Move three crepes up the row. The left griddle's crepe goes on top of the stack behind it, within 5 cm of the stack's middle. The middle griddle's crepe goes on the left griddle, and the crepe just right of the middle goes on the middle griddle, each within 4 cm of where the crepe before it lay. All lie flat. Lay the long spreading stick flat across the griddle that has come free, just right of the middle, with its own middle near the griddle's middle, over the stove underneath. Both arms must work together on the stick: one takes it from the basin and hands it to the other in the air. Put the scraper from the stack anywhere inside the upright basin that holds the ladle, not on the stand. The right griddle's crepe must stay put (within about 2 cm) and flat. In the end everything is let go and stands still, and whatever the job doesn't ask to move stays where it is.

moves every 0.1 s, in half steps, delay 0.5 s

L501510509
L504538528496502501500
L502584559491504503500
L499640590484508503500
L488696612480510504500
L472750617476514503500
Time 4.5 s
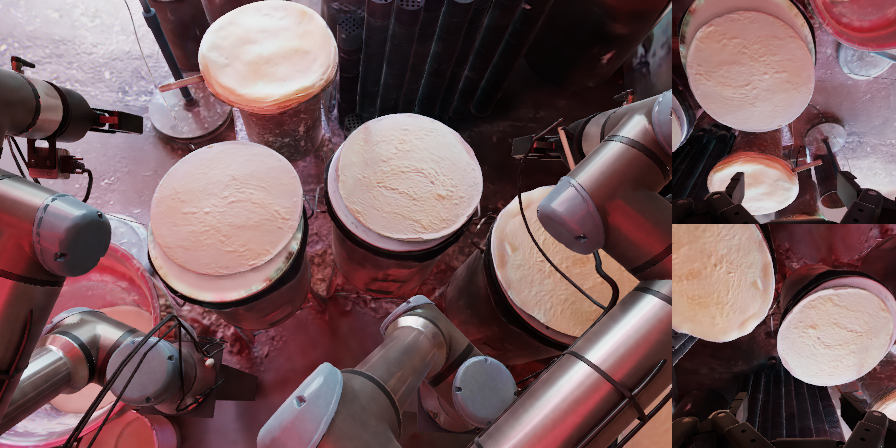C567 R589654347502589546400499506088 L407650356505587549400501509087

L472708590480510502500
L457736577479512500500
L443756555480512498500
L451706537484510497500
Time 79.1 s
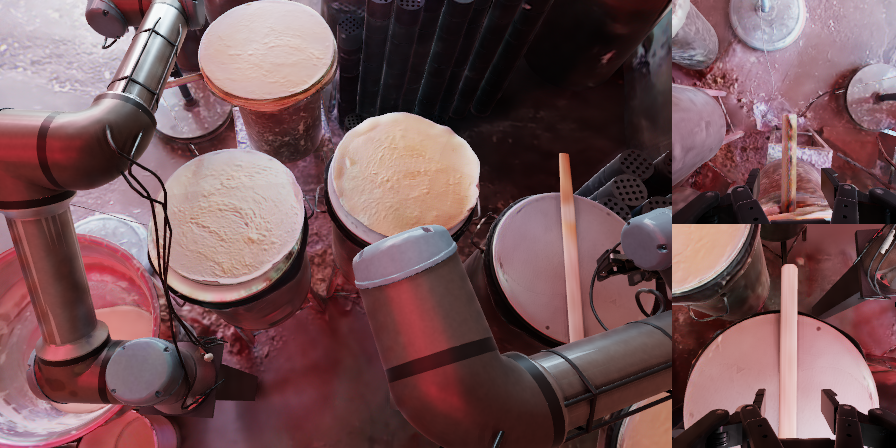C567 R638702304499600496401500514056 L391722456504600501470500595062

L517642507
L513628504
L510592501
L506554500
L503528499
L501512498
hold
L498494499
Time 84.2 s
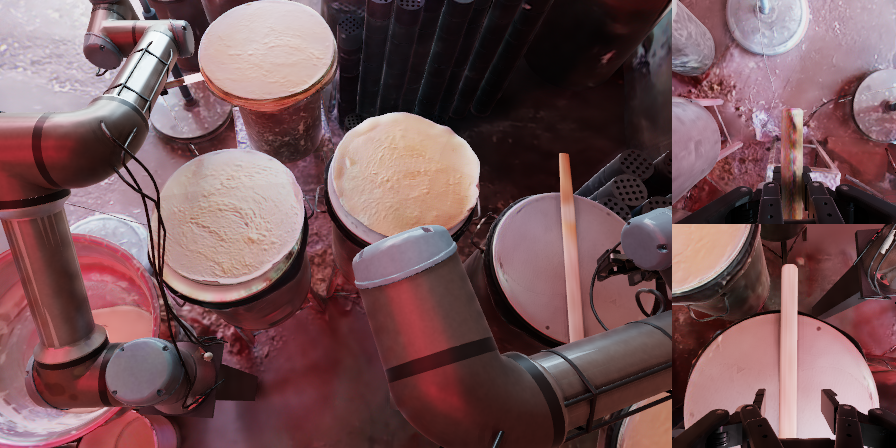C567 R638701304500600496401500514056 L378741452504600500470501595020

L453494483
L461492485
L465472459501496503490
L470452434501492503490
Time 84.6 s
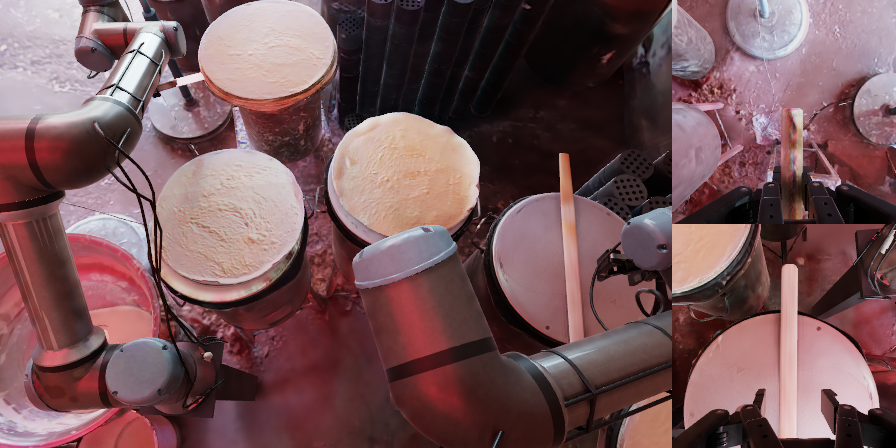C567 R638701304500600496401500514056 L373741450504600500470501595020

L488430410501486504490
L506412395501482504490
L522404385501480504490
L533398382501480504490
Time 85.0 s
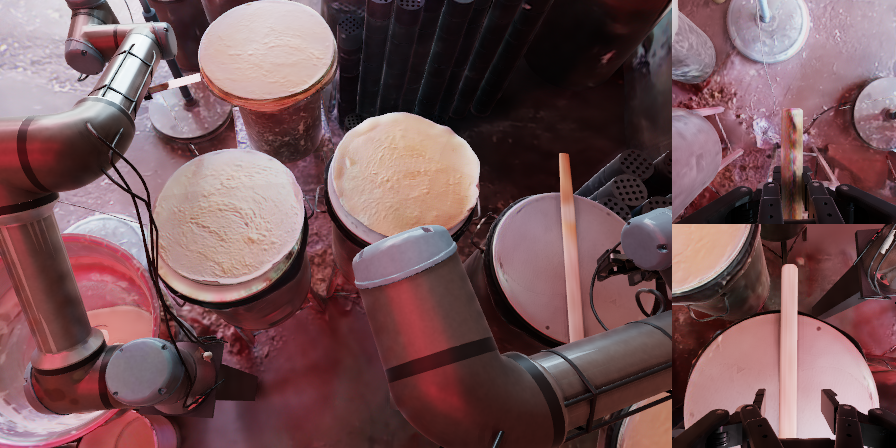C567 R638701304500600496401500514056 L367741448504600500470501595020

L540396380501480504490
L542396379499480504490
L542396379499480504490
L542396379499480504490
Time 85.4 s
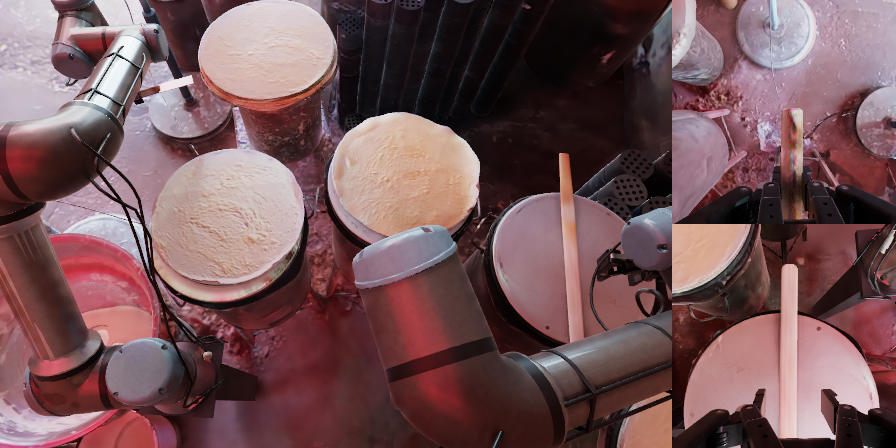C567 R638701304500600496401500514056 L365734439503600500465501594020

L533420408499484502490
L522446436499490502490
L514468462
L509484480
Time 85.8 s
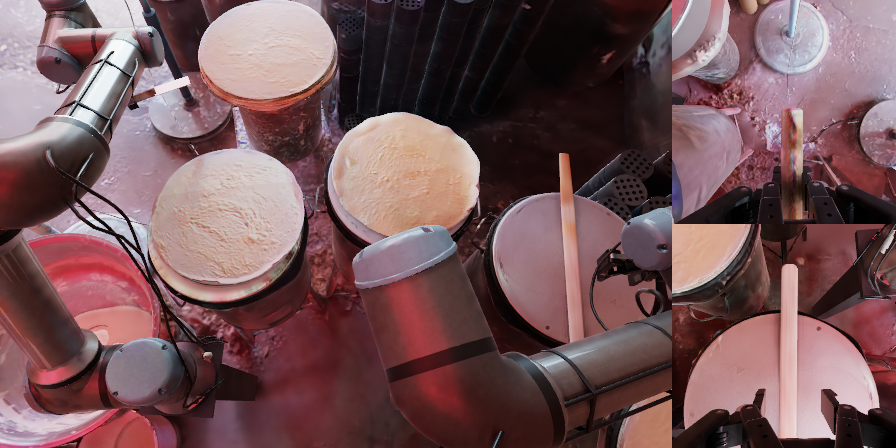C567 R638701304500600496401500514056 L370721423501600500456500590020

L504490489
L502494494
L501496496
hold
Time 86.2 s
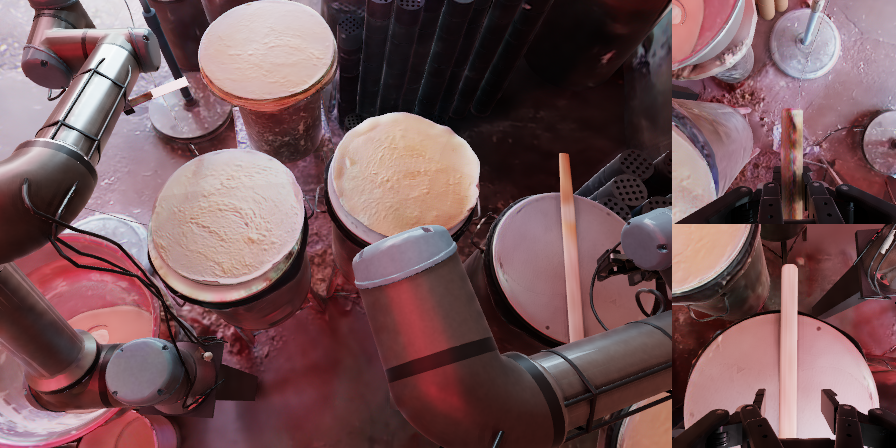C567 R638701304500600496401500514056 L374712413500600500451501587020

hold
hold
hold
L483508495500496500490
